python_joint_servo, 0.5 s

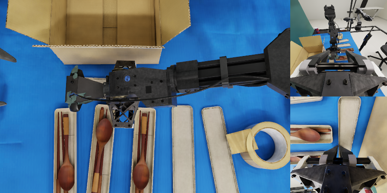R joints 2 42 -19 -5 68 5, 3 46 15, 8 0 -100, 100 -2 8, 2. L joints -8 -60 54 3 25 -3, -33 210 310, -11 -93 -34, -99 12 -1, 60. Camera -135 12 681, 21 -2 -98, 1 -100 2
right.servo_j([0.030, 0.727, -0.330, -0.083, 1.186, 0.079])
right.gripper.move(0.002)
left.servo_j([-0.146, -1.041, 0.949, 0.055, 0.435, -0.045])
left.gripper.move(0.060)

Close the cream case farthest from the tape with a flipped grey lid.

right.servo_j([0.077, 0.591, -0.309, -0.075, 1.260, 0.113])
right.gripper.move(0.000)
left.gripper.move(0.061)
